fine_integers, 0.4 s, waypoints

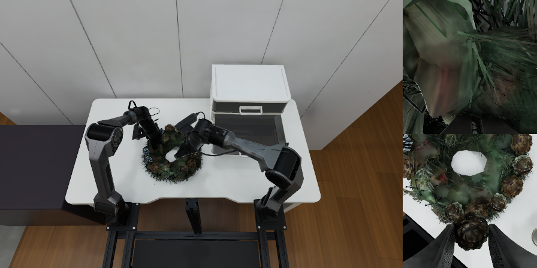R 204 10 229, 16 23 -96, 66 -75 -6, 30. L 318 152 51, -22 -33 -92, 96 10 -27, 1. Camera -184 -22 1040, 49 -2 -87, -2 -100 1
20437,1034,22897,-27790,-10293,-3529,3023,31791,15248,5052,19805,22888,-6281,129

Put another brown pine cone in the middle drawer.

24867,-9780,23521,-29601,-2861,-3836,0,30275,16374,2737,20325,23280,-6429,296
